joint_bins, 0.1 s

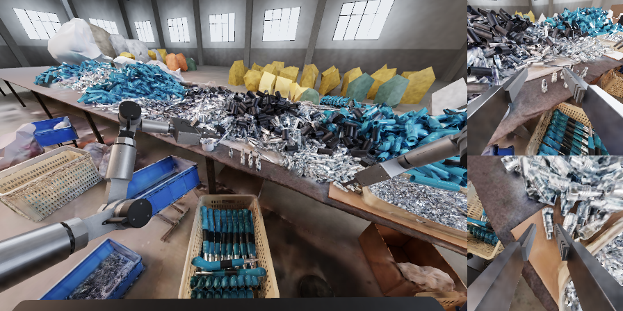R joints 27 26 -14 -112 -89 -68 -153, 546 -421 56, 46 20 -86, 39 -92 0, 25. L joints -151 -111 78 -69 -33 84 47, 750 72 145, 44 -83 -34, -89 -46 0, 49. Torso joints 164. Base. Camera 137 0 449, 83 -1 -56, -1 -100 1

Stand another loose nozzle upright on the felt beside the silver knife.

128 128 128 129 130 128 122 51 128 128 128 128 128 128 128 140 128 128 128 128
